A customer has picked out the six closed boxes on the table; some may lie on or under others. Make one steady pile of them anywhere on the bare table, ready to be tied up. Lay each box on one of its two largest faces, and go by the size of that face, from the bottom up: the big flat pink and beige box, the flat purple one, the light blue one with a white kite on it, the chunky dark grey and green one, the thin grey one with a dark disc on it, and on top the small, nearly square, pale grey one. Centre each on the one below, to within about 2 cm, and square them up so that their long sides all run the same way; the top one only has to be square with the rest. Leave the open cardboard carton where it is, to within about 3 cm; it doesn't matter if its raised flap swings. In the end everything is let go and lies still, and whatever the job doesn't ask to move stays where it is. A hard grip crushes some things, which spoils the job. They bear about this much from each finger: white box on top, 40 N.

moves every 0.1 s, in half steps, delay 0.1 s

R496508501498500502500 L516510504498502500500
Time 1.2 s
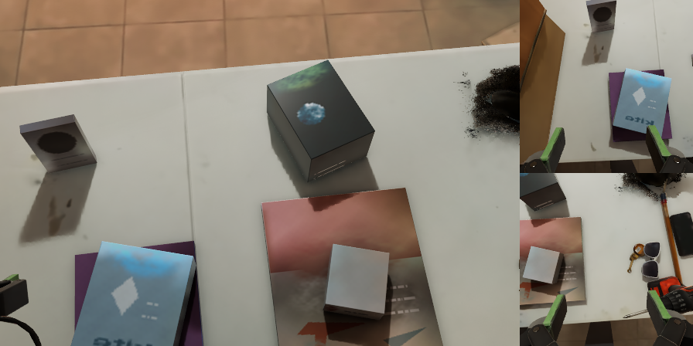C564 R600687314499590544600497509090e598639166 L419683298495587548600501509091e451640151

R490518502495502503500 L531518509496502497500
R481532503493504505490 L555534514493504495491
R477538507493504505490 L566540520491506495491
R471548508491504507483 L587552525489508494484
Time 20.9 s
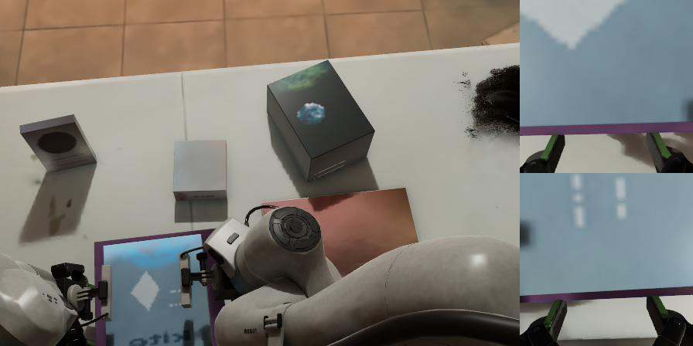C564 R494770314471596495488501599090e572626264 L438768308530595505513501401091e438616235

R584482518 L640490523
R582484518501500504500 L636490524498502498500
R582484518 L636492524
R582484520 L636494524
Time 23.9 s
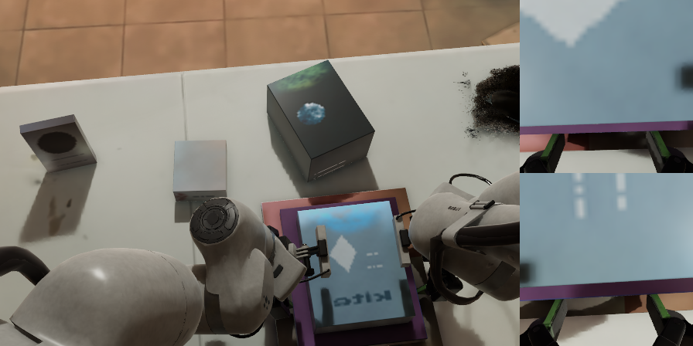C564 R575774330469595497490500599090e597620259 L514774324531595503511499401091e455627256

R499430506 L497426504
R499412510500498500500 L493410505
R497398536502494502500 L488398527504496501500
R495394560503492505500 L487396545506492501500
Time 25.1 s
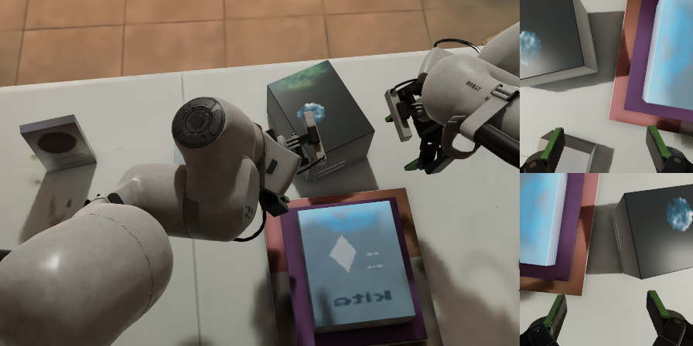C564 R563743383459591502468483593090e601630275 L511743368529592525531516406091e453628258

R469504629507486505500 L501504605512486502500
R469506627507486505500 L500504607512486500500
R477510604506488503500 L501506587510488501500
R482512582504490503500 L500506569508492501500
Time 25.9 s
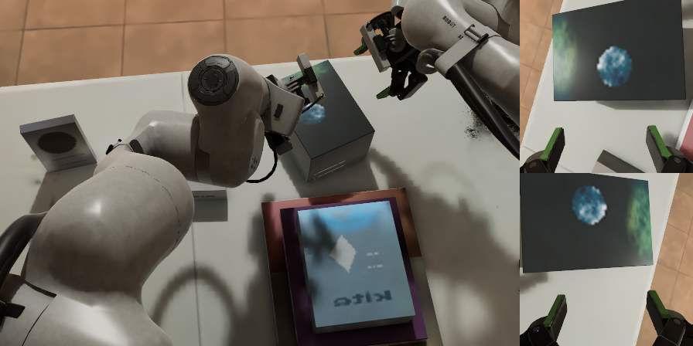C564 R554746416453588504458474587090e601656298 L511747395525589537542525413091e458641272

hold
hold
R502504498
R502504498
hold
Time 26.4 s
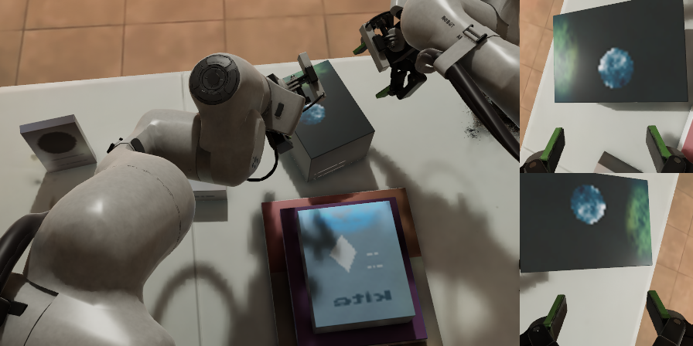C564 R554746416454589504458474587090e600657298 L511746395525589538542525413091e458642272

hold
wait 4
R498524500 L502522502
R494548497 L504546503
R491582495 L509582507
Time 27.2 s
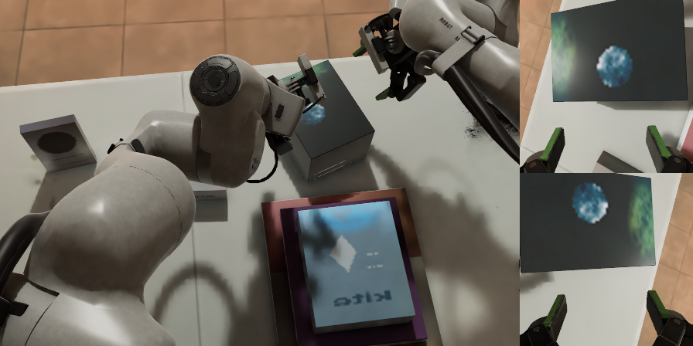C564 R554751415454589503458475587090e600659299 L511751394525590537542525413091e458644274

R487596494 L512598512
R488578496 L512578512
R492552499 L510550512
R496522499 L505520507
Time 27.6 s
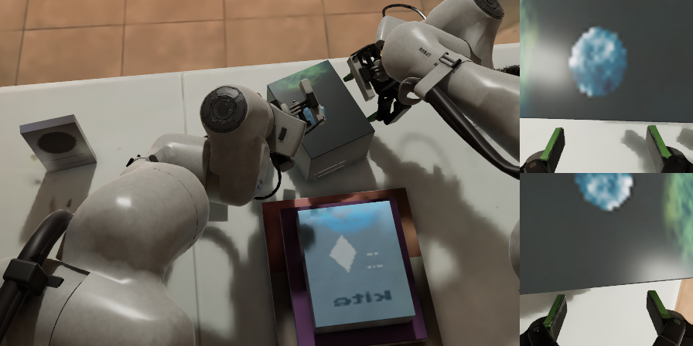C564 R551768414454589504458475587090e600665302 L513767396525589538542525413091e460653279

R498516500 L503516505
R488510496 L511510508
R479504491 L522504513
R475498488 L526500514
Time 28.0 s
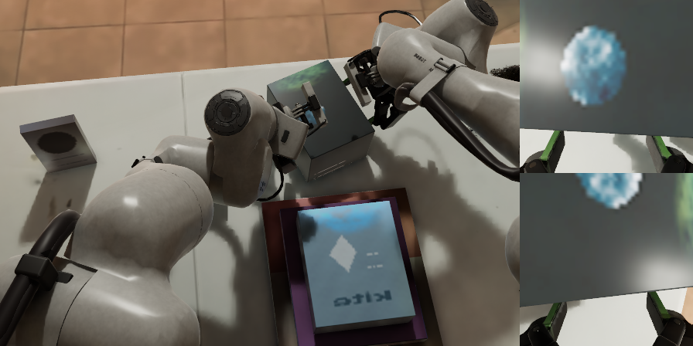C564 R549770413454589504457475587090e599665302 L515769397525589538542525413091e462655281

R477498489 L522502513
R479498489 L518500513
R478496487 L520498513
R478486487 L519488509
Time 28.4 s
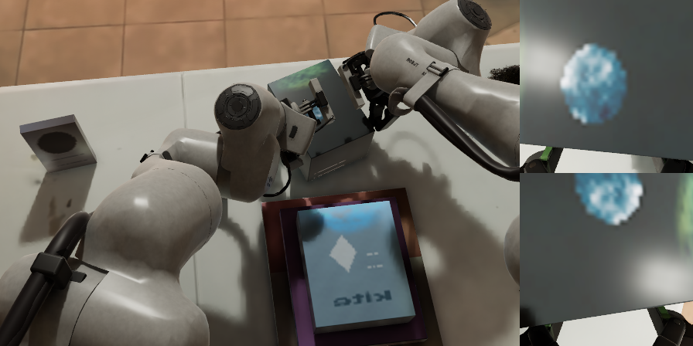C564 R548770413455589505458474587090e598664301 L517769398524590537542525413091e463656281

R478476487 L519476509
R478462487 L519460507
R478456485 L519448505
R478462485 L519452505
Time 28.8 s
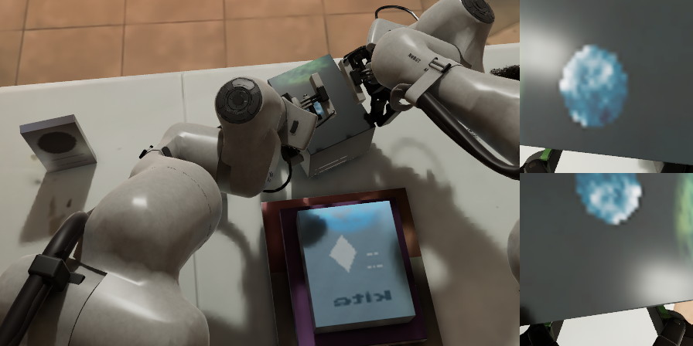C564 R549763413456590506458474587090e598661300 L517764398523590537542525413091e463655280

R476472484 L518464505
R476488486 L518480505
R476496486 L518488505
R478498487 L517490507
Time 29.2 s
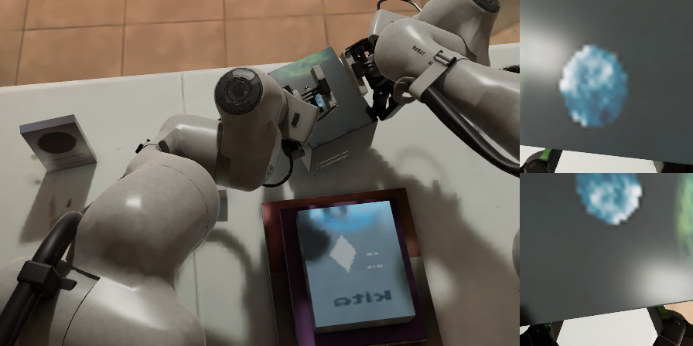C564 R549760413456590505458474587090e598658299 L517760398523590537542524413091e463652278

R478498487 L519490507
R478498487 L519490507
R478498487 L519490507
R478498487 L519490507
R478498487 L519490507
R478480487 L517474507
R478464485 L518456505
R480438471497500504500 L519432493505502497500
R480430457 L521422479503504496500
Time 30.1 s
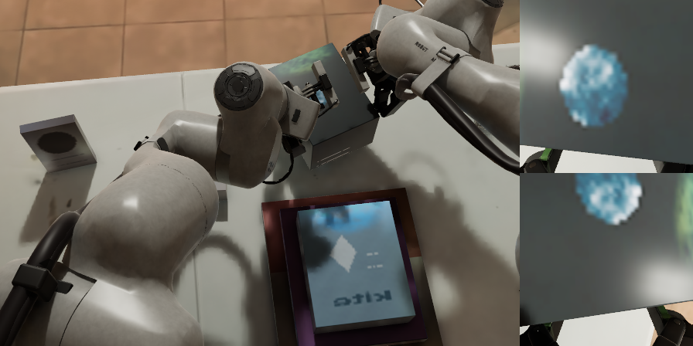C564 R549753413456590506458474587090e599653296 L517754398523590537542525413091e462648275

R487432423495506503500 L526424449503508496500
R491438398495510505500 L527430427503512496500
R494456378499510504500 L530450409503514496500
R494470378499510504500 L532466408503514496500
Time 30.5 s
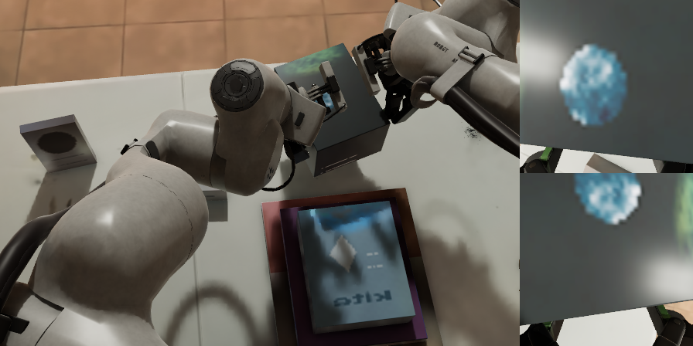C564 R552740396456590508465475590090e600637283 L519741383526590536536526410091e459636265

R494486378499512504500 L532480408503514496500
R495490380499512504500 L532482406503514494500
R494490376502512502500 L532482404503514494500
R494488378502512502500 L532484404503514496500
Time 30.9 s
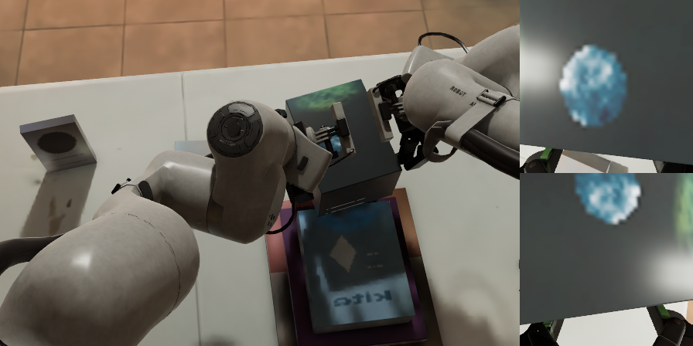C564 R555738373457589512474475593090e597622262 L521738363529590533527526407091e456626253

R493490380500512502500 L534484404501514496500
R495490380499510504500 L534484404501514496500
R493496382499510504500 L534490404501514496500
R495502380500512502500 L537496402503514496500
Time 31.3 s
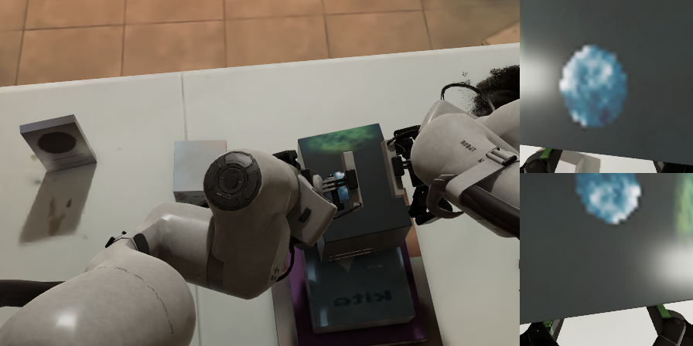C564 R559736349458589516483475595090e588615241 L524737343532590530518525405091e454619242

R491512400500510502500 L534506418503512496500
R488516419502508502500 L530510436503510496500
R485524449 L528516460501508496500
R483528467499502504500 L528520476501506496500
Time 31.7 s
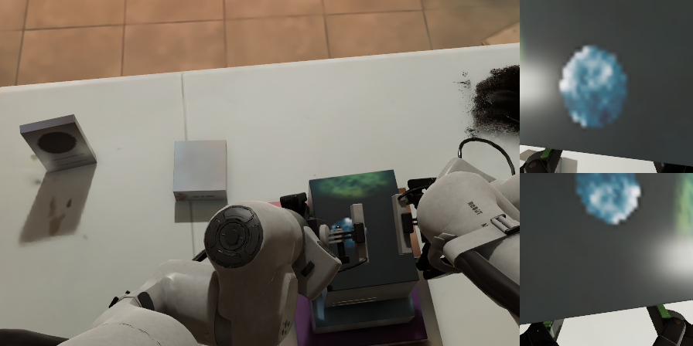C564 R561740332460589520489474596090e582613226 L526741328534590528511525404091e455617235

R480522485 L526516490
R481518493 L525510498
R482508495 L522502499
R484506496 L518502499
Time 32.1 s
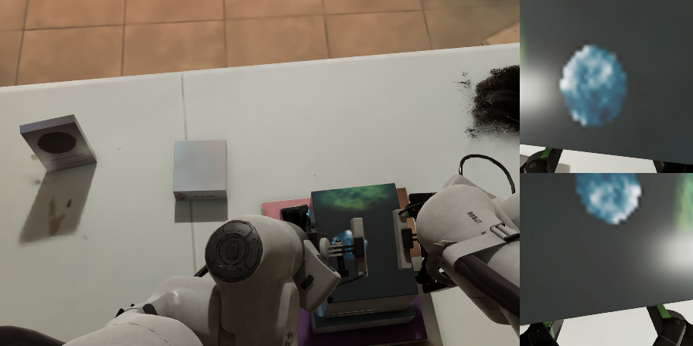C564 R561744331459589520490474596090e583613227 L527744327535590528510526404091e455618237

R482504495 L516500498
R482502495 L516500498
R482502495 L516500498
R482502495 L516500498
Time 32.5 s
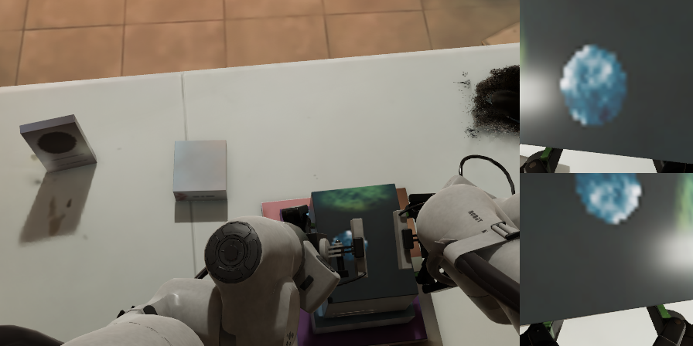C564 R561744331459589520490474596090e583613227 L527744327535590528510526404091e455617236

R482502495 L516500498
R482502495 L516500498
R482500495 L516500498
R482500495 L516498498
R498500498 L500498498
R516500498 L484498496
R520486499 L473488494
R520472501 L466476495
R512434498 L454458499
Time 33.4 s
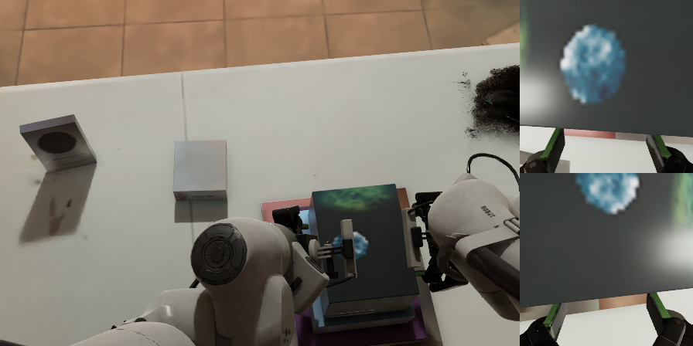C564 R564741331458589519490474596090e583614224 L522742327536589528510526404091e454616232

R517412496 L437450501
R515400496 L408456521495498503500
R507406495 L395464537491496507500
R503432496 L386484558488496510500
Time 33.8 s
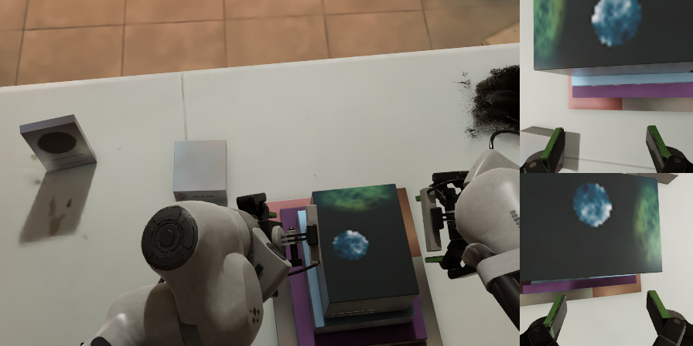C564 R566721331458589520490474596090e579615212 L503733330533591526512524404091e452614223

R505454497 L393492565488496510500
R505488497 L397496568490496511469
R504500499 L395496569491496509469
R503504496 L395494567489496508472
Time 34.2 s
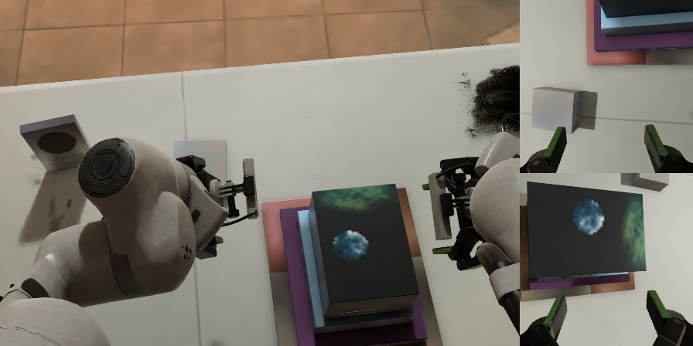C564 R566715331458589519490474596090e578616207 L479732344525595521514518403077e447615229

R502502498 L397494566488496510483
R502502498 L397494570488496510494
R502502498 L395494569490494511500
L393496569490494511500
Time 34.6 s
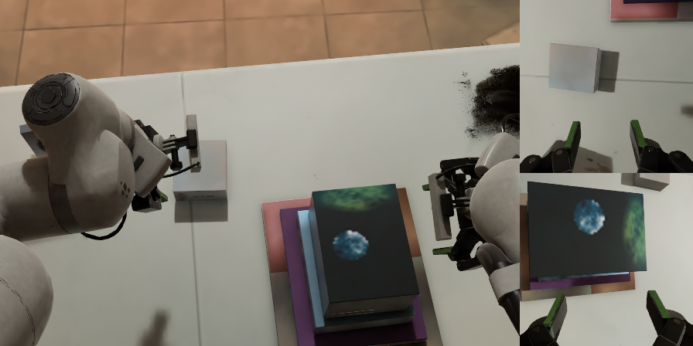C564 R566715331458589519490474596090e578616207 L456730358517598514517512402061e440618241

L395496567488496510500
L395494569488496510500
L392492571488496510500
L395494569490496511500
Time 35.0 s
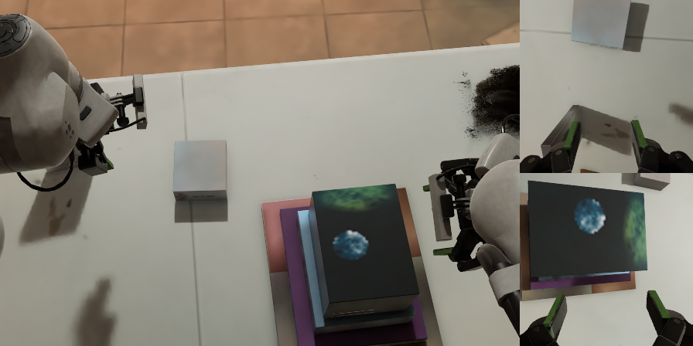C564 R566716331458589519490474596090e578616207 L433730372508599508521506402061e433625254

L395494569489494508500
L410494562491494507500
L426494552491498507500
L452496535495500505500
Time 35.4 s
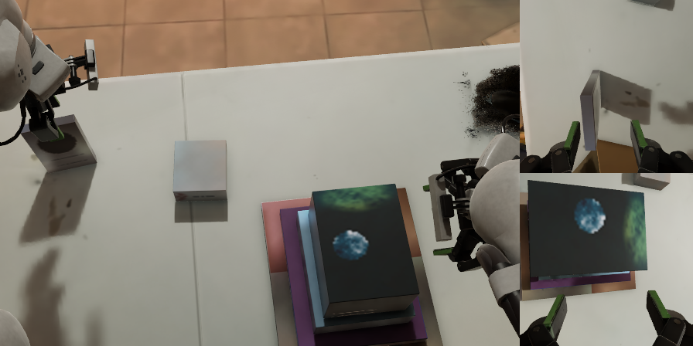C564 R566716331458589519490474596090e578616207 L413729384501600501524501403061e427635266

L466498525495498503500
L486500514
L497498506
hold
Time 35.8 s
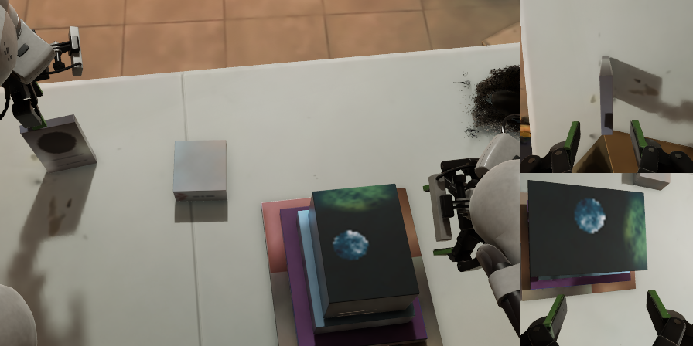C564 R566716331458589519490474596090e578616207 L409728387500600499525500403061e426640270

hold
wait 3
L500526498500502498500
L500550498500504498500
L500570502502502500492
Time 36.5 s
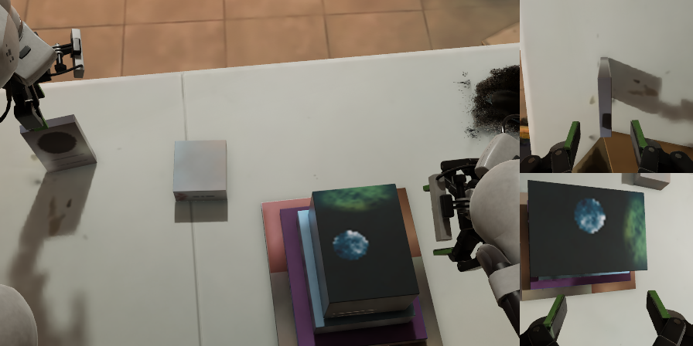C564 R566716331458589519490474596090e578616207 L409733386500600499524499403061e426640271

L501564504502500500492
L500536502502500500494
L498520502500500500488
L498518502500500500488
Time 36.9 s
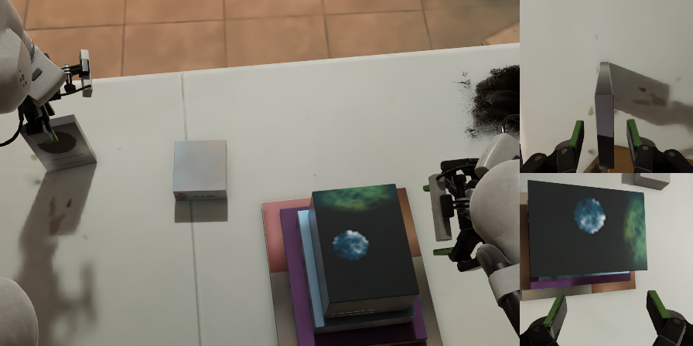C564 R566716331458589519490474596090e578616207 L409742386500600500524500403050e425643273

L500520502500500500485
L499514504502500500494
L500502502500500500461
L500500500500500500466
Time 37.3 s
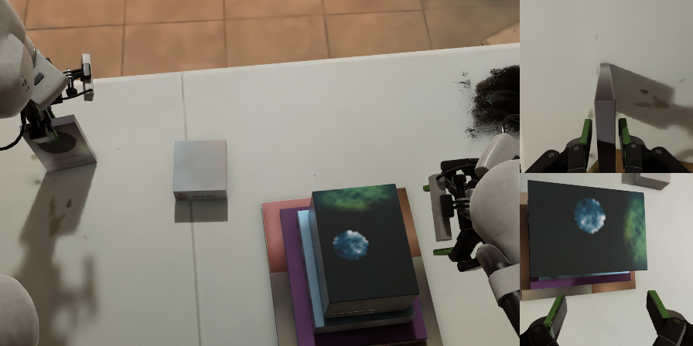C564 R566716331458589519490474596090e578616207 L409745387501600500524500403031e425644273

L500500500500500500469
L500500502500500500480
L500500500500500500488
L500500500500500500488
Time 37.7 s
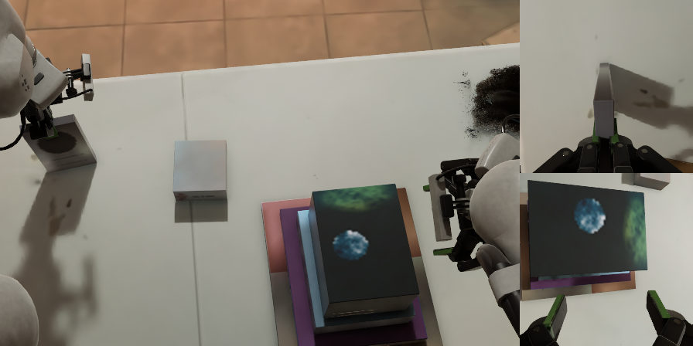C564 R566716331458589519490474596090e578616207 L409745386501600499524499403013e425643273

L500500500500500500488
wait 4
L500488502
L500476502
L500462500
L501456496
L502474498
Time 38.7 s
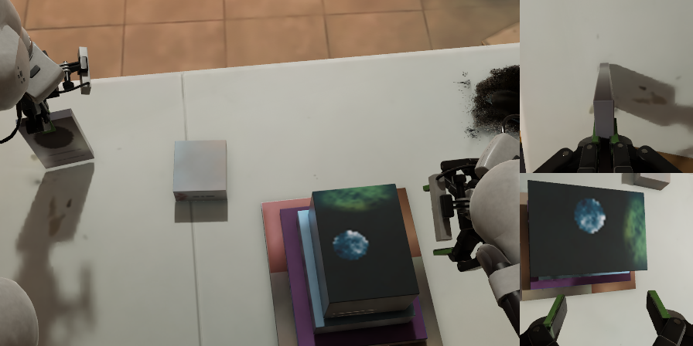C564 R566716331458589519490474596090e578616207 L409739387500600500524500403013e425642272

L502494498
L502506500
hold
hold
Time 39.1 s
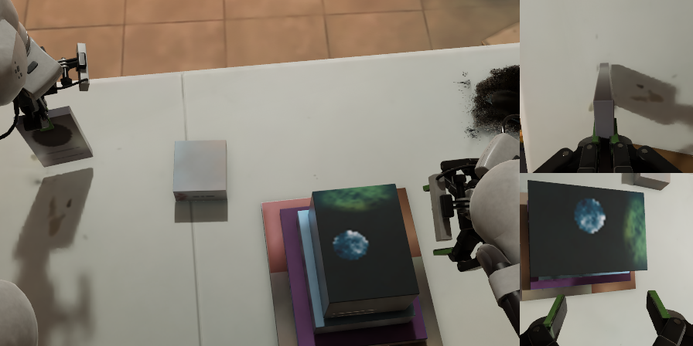C564 R566716331458589519490474596090e578616207 L409738386500600499524499403013e425641272

hold
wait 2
R487502504500500500482 L510500489
R473502508500500502482 L522498477500502500490
R449502517498498502460 L538498459
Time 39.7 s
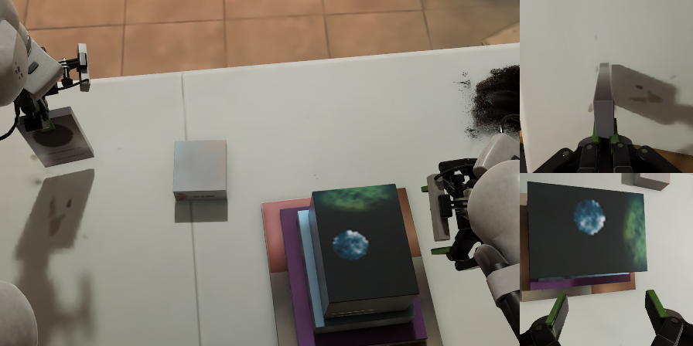C564 R564716331458589519490474596078e578616208 L411738384501600499523499403013e426639269

R438502523497498504467 L548498448502502502490
R421502531495498503460 L561500432502504502490
R410504533495498505463 L570500423500506500490
R404504536495498505460 L572498420
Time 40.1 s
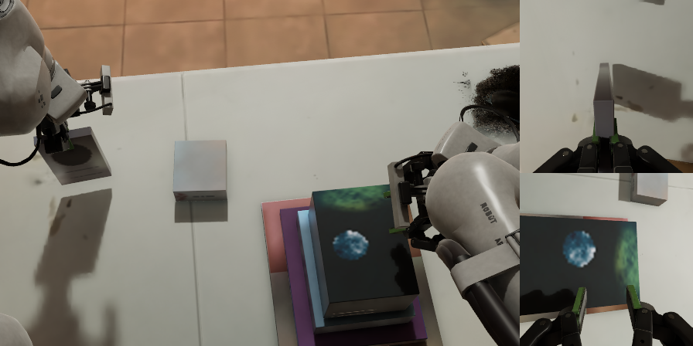C564 R548716336455588516489477597040e579615215 L423737371500600499519499402013e431630260

R408504535497498506463 L570498423502504500490
R408504533497496506472 L570504423
R404502532495496505482 L572508422502504500490
R406504535495498505491 L558516436
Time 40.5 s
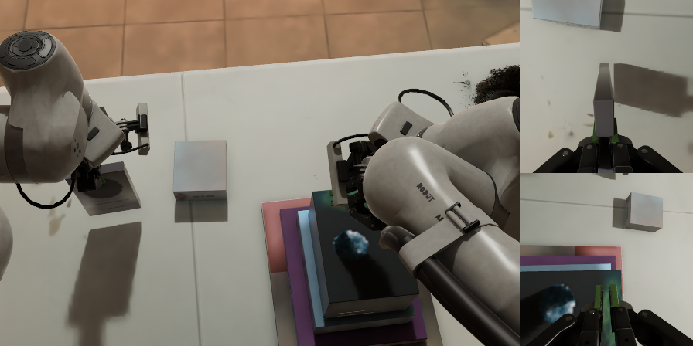C564 R528717342451586512487479597002e582614227 L439737355500600499516499401013e437622249

R410504537495498503500 L546520450500502500490
R408504535495498503500 L527528470
R406504535495498503500 L519528481
R421504531497498504497 L507522493
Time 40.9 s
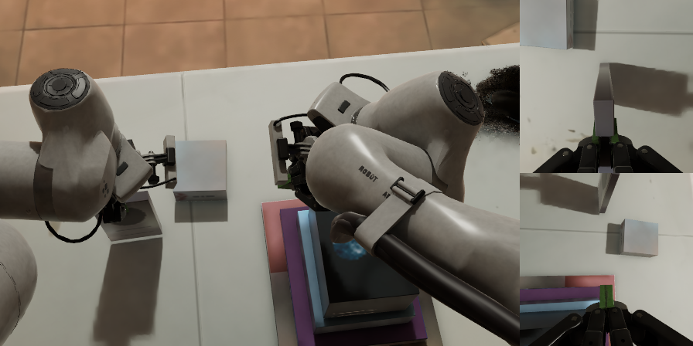C564 R508717349448585509486481597002e584615242 L446742347500600499515499401013e439619244

R435504527497498504497 L504518499
R457502518 L502512502
R468502513 L500510502
R487504508 L500504502
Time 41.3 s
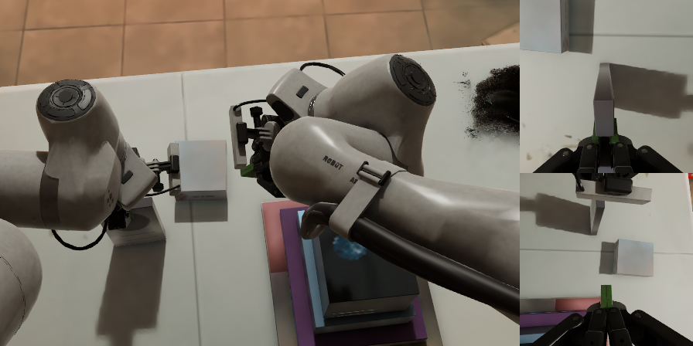C564 R497718352447584508486482597000e585617251 L446745347501600499515499401013e439619245

R495502505
R501502504
hold
hold
hold
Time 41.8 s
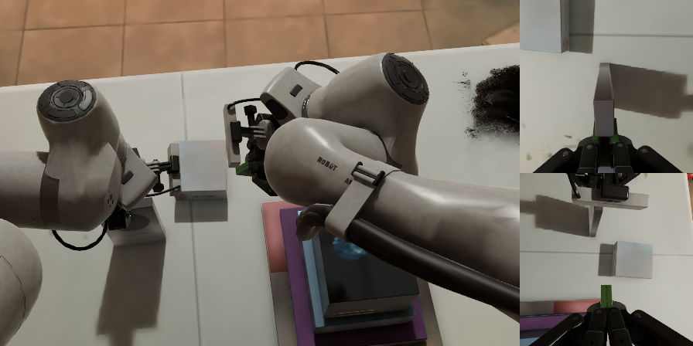C564 R497718353447584508486482597000e584618253 L446745347500600499515499401013e439620245

hold
hold
hold
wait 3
L500502500500502500540
